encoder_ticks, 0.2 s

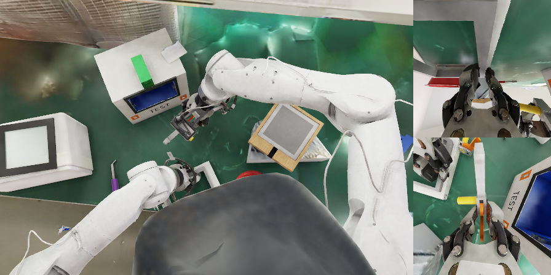R joints -4 -60 -14 -75 -57 -53 3, 423 -30 118, -15 58 -80, 90 42 14, 19. L joints 49 -57 -18 -106 -128 17 57, 281 6 45, 5 -42 -91, 99 11 0, 12. Camera 179 -8 1038, 19 -7 -98, -34 -94 0
2000,1368,1888,1196,1405,1440,2084,19,2610,1396,1848,846,589,2242,2700,12

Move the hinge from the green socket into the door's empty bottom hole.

2009,1344,1873,1212,1254,1428,1994,0,2610,1396,1848,846,589,2242,2700,0
